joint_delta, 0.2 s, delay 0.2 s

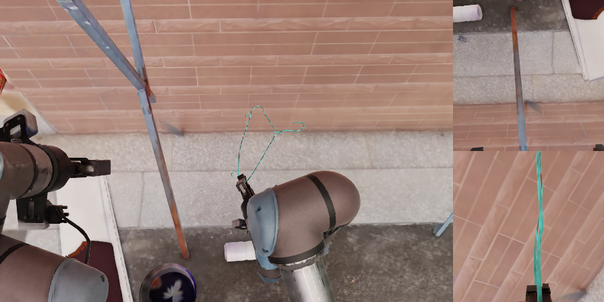R joints 112 -29 122 -252 -97 250, 548 25 599, 90 24 -36, -21 -47 -86, 5. L joints 73 -126 112 -103 -83 -15, 376 361 1038, 48 -1 -88, 1 100 -1, 88. Camera 82 73 1631, 49 0 -87, 1 -100 0

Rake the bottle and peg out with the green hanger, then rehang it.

R551418470426430177495
